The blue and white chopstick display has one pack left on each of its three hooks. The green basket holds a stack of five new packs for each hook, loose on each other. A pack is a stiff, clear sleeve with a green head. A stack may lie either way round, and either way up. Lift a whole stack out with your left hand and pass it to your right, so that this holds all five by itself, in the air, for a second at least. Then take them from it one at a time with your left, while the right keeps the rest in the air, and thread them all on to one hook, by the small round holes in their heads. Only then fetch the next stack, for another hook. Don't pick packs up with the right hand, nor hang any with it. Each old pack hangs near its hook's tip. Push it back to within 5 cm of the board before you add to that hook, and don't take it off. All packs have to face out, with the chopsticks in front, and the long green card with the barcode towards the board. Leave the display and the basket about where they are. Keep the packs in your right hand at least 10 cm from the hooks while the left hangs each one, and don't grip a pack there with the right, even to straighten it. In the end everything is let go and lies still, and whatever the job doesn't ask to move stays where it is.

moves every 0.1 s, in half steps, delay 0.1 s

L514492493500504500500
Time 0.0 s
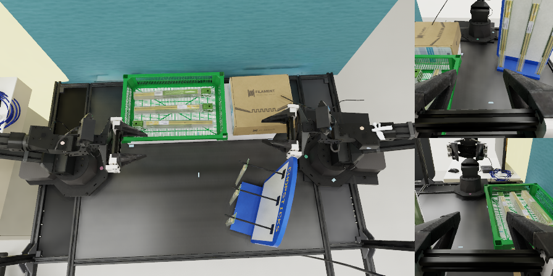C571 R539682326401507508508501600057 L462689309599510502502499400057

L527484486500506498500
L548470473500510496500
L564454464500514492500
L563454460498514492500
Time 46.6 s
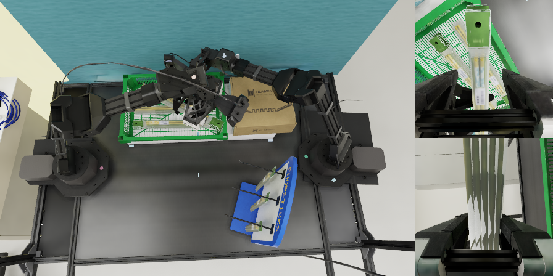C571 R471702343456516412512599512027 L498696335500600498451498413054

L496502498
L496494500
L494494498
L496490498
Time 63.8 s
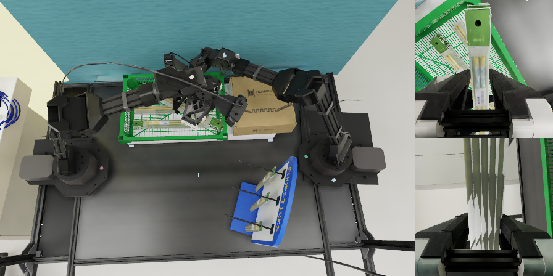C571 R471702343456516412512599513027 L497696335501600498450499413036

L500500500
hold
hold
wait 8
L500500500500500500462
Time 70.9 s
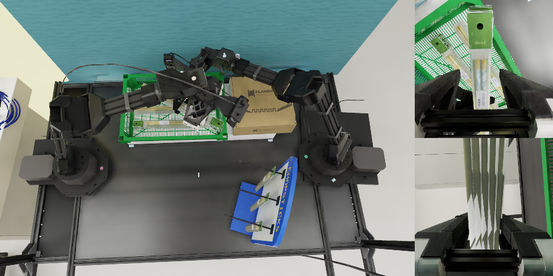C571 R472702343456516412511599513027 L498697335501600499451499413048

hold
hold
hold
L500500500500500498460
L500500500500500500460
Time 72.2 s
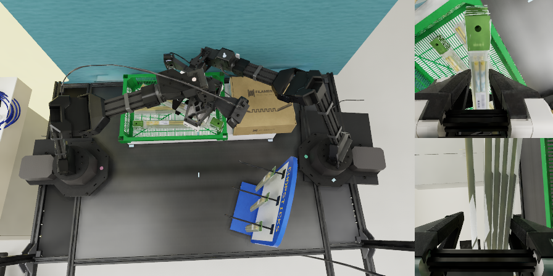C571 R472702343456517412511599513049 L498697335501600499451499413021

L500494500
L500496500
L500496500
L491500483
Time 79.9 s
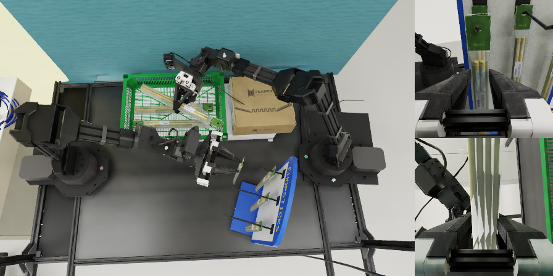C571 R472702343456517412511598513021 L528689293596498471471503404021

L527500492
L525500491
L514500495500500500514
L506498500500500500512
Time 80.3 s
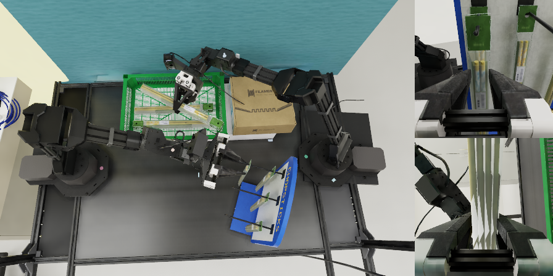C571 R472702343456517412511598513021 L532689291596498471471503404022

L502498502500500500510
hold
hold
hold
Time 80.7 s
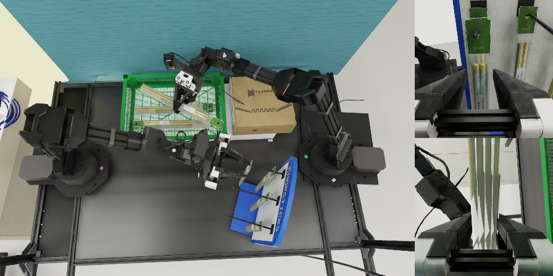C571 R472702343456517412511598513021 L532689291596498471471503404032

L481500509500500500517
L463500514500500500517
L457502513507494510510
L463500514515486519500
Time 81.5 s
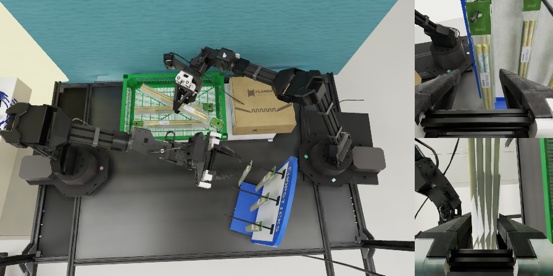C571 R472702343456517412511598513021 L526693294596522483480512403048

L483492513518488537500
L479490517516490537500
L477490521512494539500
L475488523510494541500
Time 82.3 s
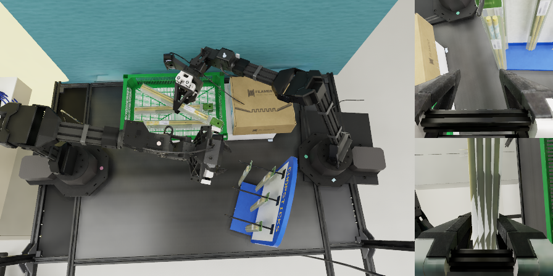C571 R472702343456517412511598513021 L518693301574567497477520405048

L478488565507502543500
L478490567507504543500
L478490569507506543500
L478490573507508543500
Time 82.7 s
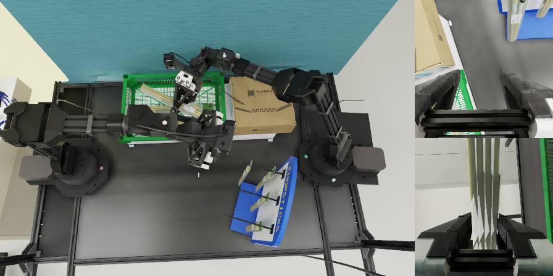C571 R472702343456517412511598513021 L514692311554584498469518407048

L473494575505508544500
L469492574505508544500
L464496570503508544500
L460496568503508544500
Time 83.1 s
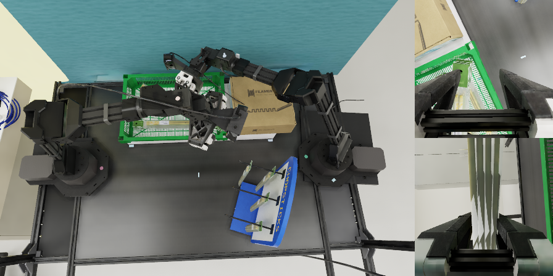C571 R472702343456517412511598513021 L508690323530595499459512410048

L456498563501508542500
L459502554502506536500
L468502540500504528500
L478512525501502518500
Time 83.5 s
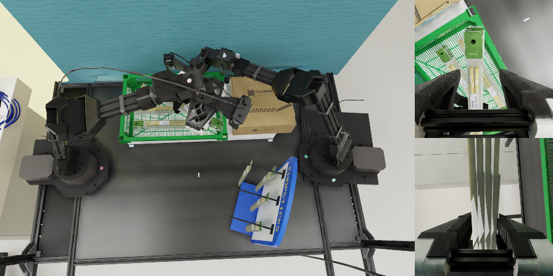C571 R472702343456517412511598513021 L501691332508600498453502412048

L487516513499500510500
L491520509500500506500
L491524509
L490524507500500506500
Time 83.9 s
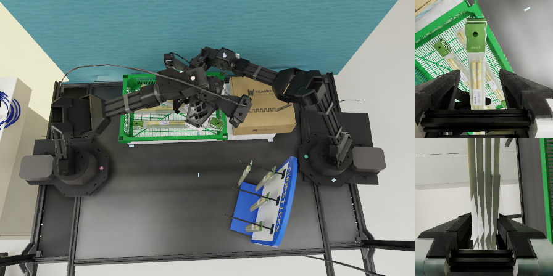C571 R472702343456517412511598513021 L500693333504600498453501412048

L489524509500500506500
L489520509
L490518507
L490512507502500504491
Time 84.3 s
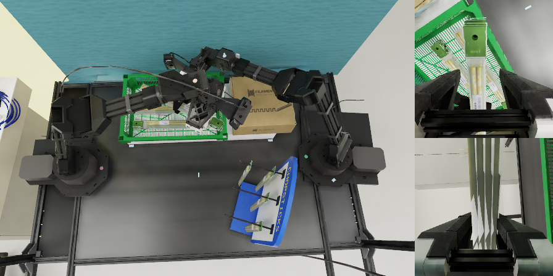C571 R472702343456517412511598513021 L500696333503600498452500412048

L490504507502500504491
L490500507500500502494
L492502506
L492500506
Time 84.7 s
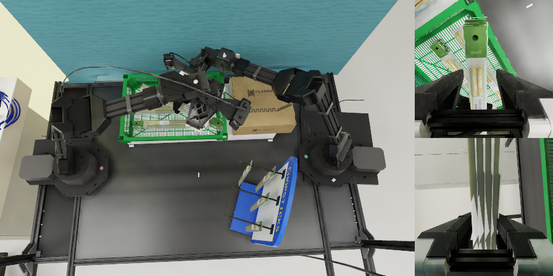C571 R472702343456517412511598513021 L500697333502600499452500412040

L492500506
L492500504
L494498502
L496496498
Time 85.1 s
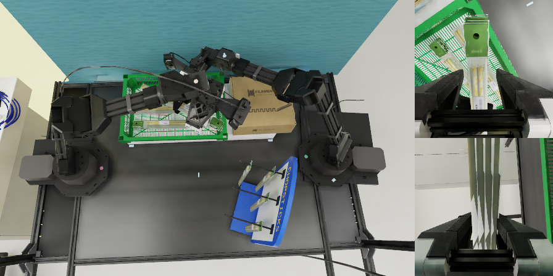C571 R472702343456517412511598513021 L499698334501600498452499412040

L498492500
L498494500
L498496502
hold
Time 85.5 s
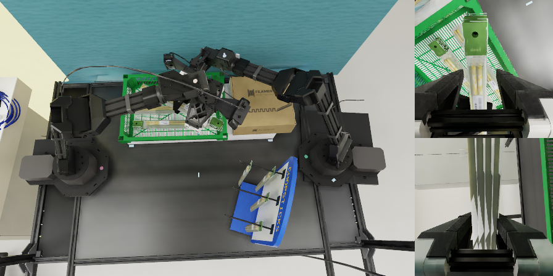C571 R472702343456517412511598513021 L499697334501600498452499412040

hold
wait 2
L502500502500500500509
L504498506500500500509
L504498506500500500506
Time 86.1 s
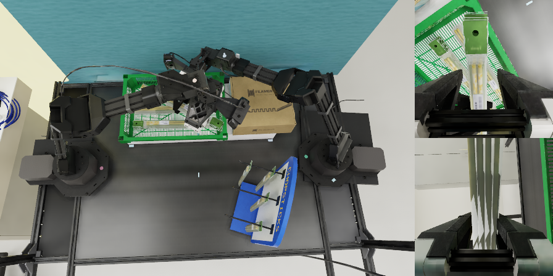C571 R472702343456517412511599513021 L499697334501600498452499412047

L504500504
L506502502
L506500500
L506502502
L504502500
L504500500
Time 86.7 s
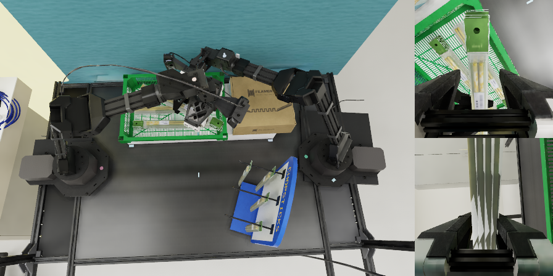C571 R472702343456517412511599513021 L498697335501600498452499412047

L504502500
L504504500
L502506500
hold
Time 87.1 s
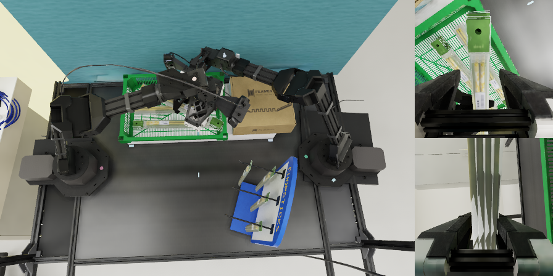C571 R472702343456517412511599513021 L499697335502600498452499412047

hold
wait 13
L500500500500500500460
L500500500500500500460
L500500500500500500465
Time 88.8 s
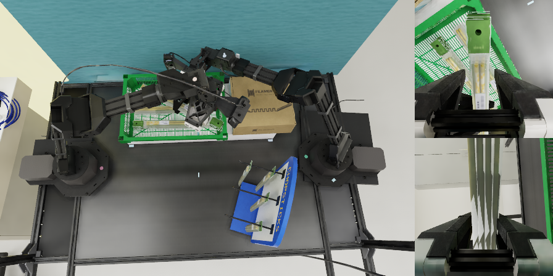C571 R472702343456517412511599513021 L499697335501600498452499412021

L500500500500500500480
L500500500500500500480
L500500500500500500480
R500500500500500500522
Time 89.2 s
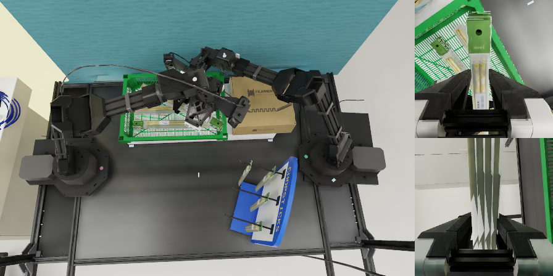C571 R472702343456517412511599513021 L499697335501600498452499412021

R500500500500500500522
R500500500500500500513
hold
hold
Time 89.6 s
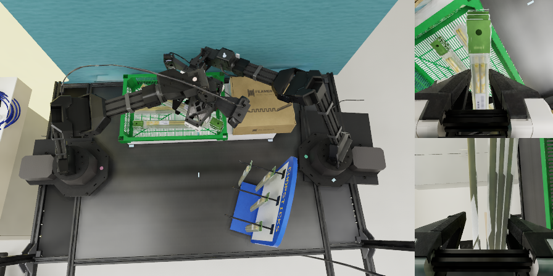C571 R472702343456517412511599513042 L499697335501600498452499412021

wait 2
L491500483
L482502467
L473494444
L469484422502500494490
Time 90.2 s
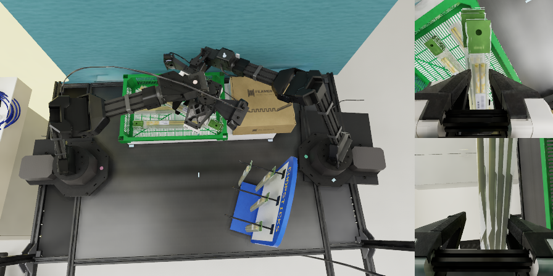C571 R472702343456517412511599513042 L496700332499600498453498412021

L478482437502502492490
R500500500500500500495 L507474444503500480490
R500500498500500500495 L533466450506496468490
R500500500500500500494 L547456451507492458490
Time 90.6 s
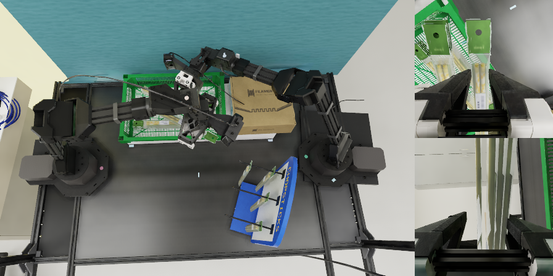C571 R472702343456517412511599513038 L497698323507600500454503411021

R500500500500500500494 L553450447507494454490
R500500500500500500494 L553446453505492452490
R500502500500500500494 L551444459503490452490
R500500502500500500494 L546444463501490452490
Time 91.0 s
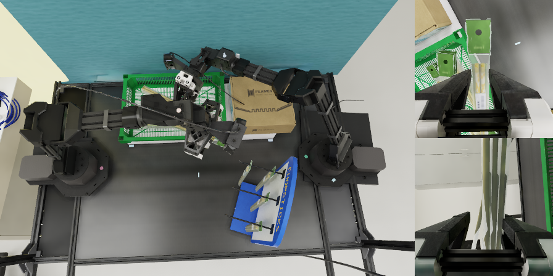C571 R472702343456517412511599513030 L507692315532595504461517409021

R500502500500500500494 L544442467499490452490
R500500498500500500494 L540442470497490452490
R500500500500500500494 L536444474497490452490
R500500500500500500494 L529446478495492452490
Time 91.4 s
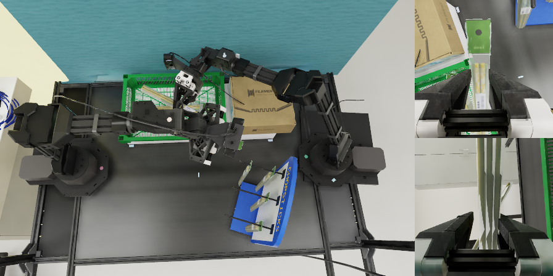C571 R471702343456517412511599513021 L515685311556583506473525407021

R500500502500500500494 L527446478495492452490
R500500500500500500494 L523446481493492451490
R500500500500500500494 L519448483493494451490
R500500500500500500494 L515452485493498451490
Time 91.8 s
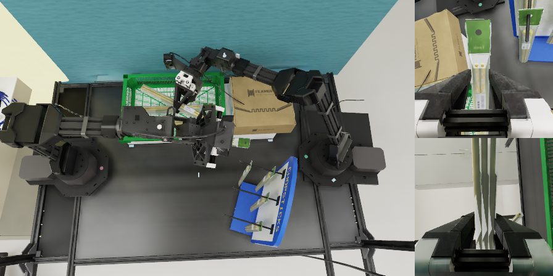C571 R471702343456517412511599513015 L521679309575566507486527405021

R500502500500500500495 L511458485491498451490
R500502502500500500495 L505464486489500453490
R500500498500500500507 L501468484489504453490
L495474486487508453490
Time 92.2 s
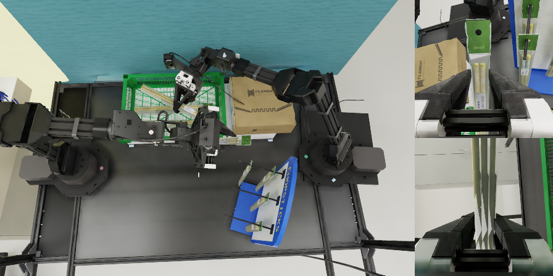C571 R471702343456517412511599513015 L523674307590544505493524403021

L491482485487510455490
L483494487483514457490
L481500491482514461490
L485500491488514473490
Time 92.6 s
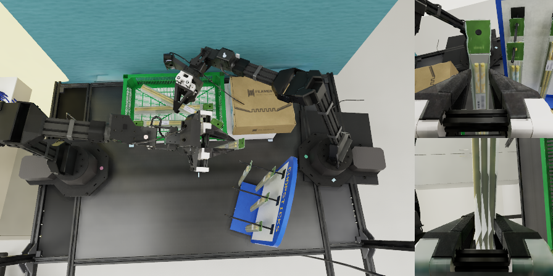C571 R471702343456517412511599513015 L521674304598521496492516402021

L479510485487520477490
L471524476487526475490
L470534470481528475490
L474538472481526481490
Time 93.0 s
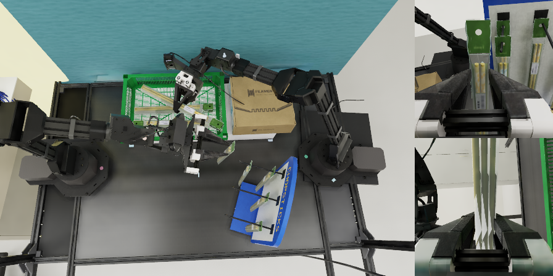C571 R471702343456517412511599513015 L517677301598506482481510402021

L481538477483522489490
L501532482488514495490
L513524485494508498490
L521520485
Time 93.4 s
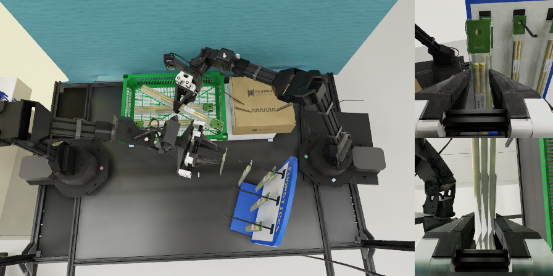C571 R472702343456517412511599513015 L515683298596500473473505404021

L519512485
L521502485
L519500483
L519496483496504496490
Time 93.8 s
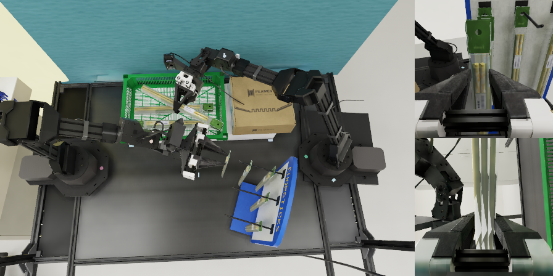C571 R472702343456517412511599513015 L518686297596501473473504404021

L519496483498504496490
L515494485
L511492487
L507492488
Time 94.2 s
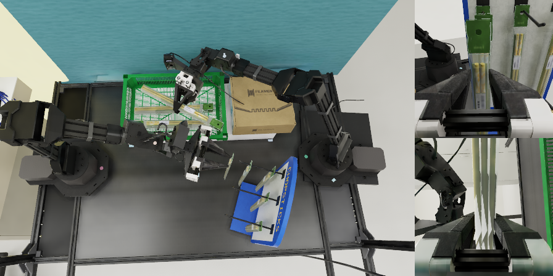C571 R472702343456517412511599513015 L520687296596500472472503404021

L507490490
L506488492
L506490492
L504492492
L502496492
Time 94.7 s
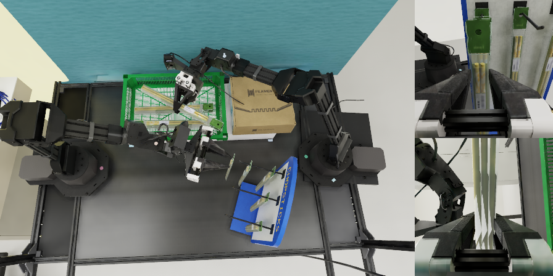C571 R472702343456517412511599513015 L520686295596499471471504404021

L500496496
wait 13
L506500500
L512500499
L512498497
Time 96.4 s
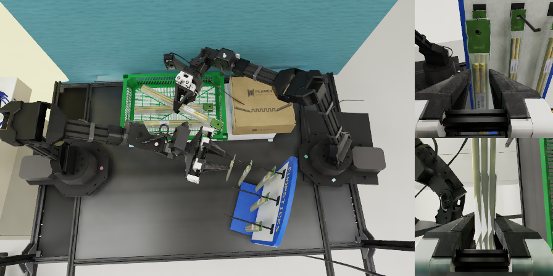C571 R472702343456517412511599513015 L521685295596498471471504404021

L516506499
L518512497
L516512495
L518514493
